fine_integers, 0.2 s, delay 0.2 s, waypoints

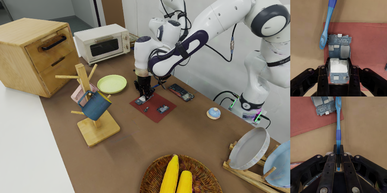R 346 -16 39, 24 4 -97, -13 -99 -7, 9. L 489 10 14, 0 0 -100, -19 98 0, 39. Camera 898 574 638, -44 -60 -67, -80 59 0
34632,-1635,3917,-30586,2094,-3745,856,48933,1034,1393,2998,-31267,29,3889

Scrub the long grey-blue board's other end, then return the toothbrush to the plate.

34532,-1535,4433,-30587,2309,-3622,2,48933,1034,1391,2997,-31266,28,5246
